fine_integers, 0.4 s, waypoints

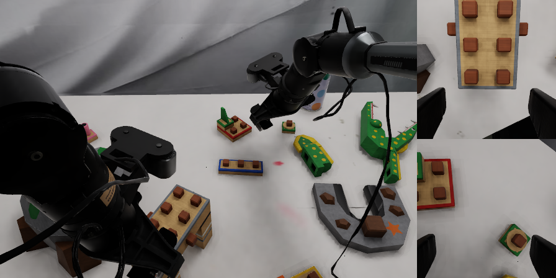R 531 -148 71, 44 9 -89, 49 -86 16, 86. L 184 92 149, 13 -6 -99, -50 -86 -1, 75. Camera 27 -15 471, 73 4 -68, 0 -100 -5
53116,-14850,7105,29040,8271,7210,8636,18363,9166,14860,30015,-8092,2219,7538

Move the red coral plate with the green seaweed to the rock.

53432,-8079,6499,30365,10127,5514,8749,18343,9161,14866,29999,-8087,2201,7522
